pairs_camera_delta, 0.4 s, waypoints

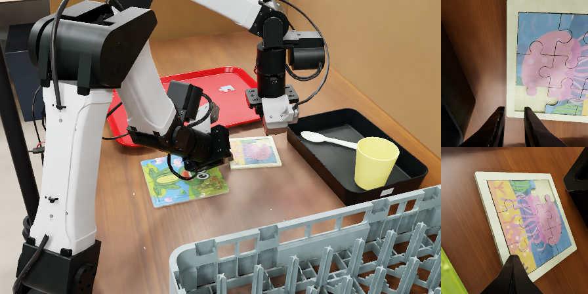R 18 20 927, 59 21 78, 80 -32 -52, 0. L 111 -39 969, 7 82 58, -99 13 -7, 17. Camera 570, 0 -82 -58

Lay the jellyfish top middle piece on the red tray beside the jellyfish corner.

R: position x=+0 y=+7 z=+2 rotation rx=-1.4 ry=-0.5 rz=+0.5 | L: position x=-6 y=+10 z=+3 rotation rx=+0.0 ry=+0.2 rz=+2.1 grip=-1
